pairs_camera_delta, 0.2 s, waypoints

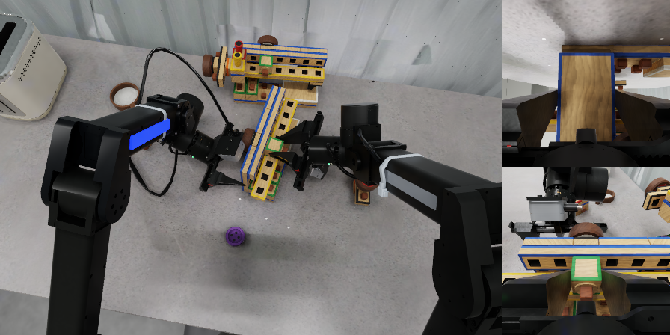R 54 -42 688, -82 -8 57, 33 -88 35, 31. L -14 8 740, 81 45 37, 32 -88 35, 63. Camera 757, 0 -37 -93

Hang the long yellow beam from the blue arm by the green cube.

R: position x=+2 y=+0 z=+0 rotation rx=-6.2 ry=-1.6 rz=+0.8 grip=+19 | L: position x=-2 y=-3 z=-1 rotation rx=+0.5 ry=-0.3 rz=-1.0 grip=+18
